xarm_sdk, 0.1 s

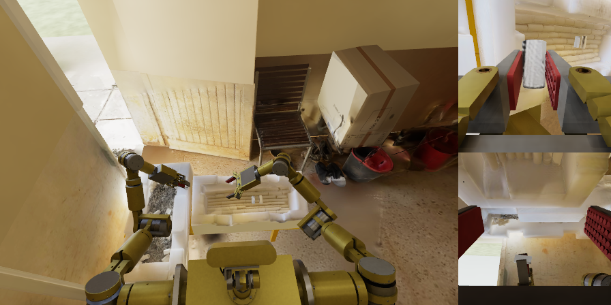R 509 33 263, 0 74 -67, -100 0 0, 83. L 537 246 286, 10 -56 -82, 2 -83 56, 20. Camera -112 16 1328, 63 0 -77, -4 -100 -3
right.set_servo_cartesian([509.1, 33.2, 262.8, 180.0, 47.9, -89.9])
right.set_gripper_position(847)
left.set_servo_cartesian([536.9, 246.2, 286.3, 145.7, -4.4, 4.2])
left.set_gripper_position(201)

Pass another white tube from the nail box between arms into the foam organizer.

right.set_servo_cartesian([504.9, 48.2, 277.2, 180.0, 48.8, -90.0])
right.set_gripper_position(850)
left.set_servo_cartesian([531.0, 229.4, 299.0, 145.8, -4.6, 3.9])
left.set_gripper_position(58)
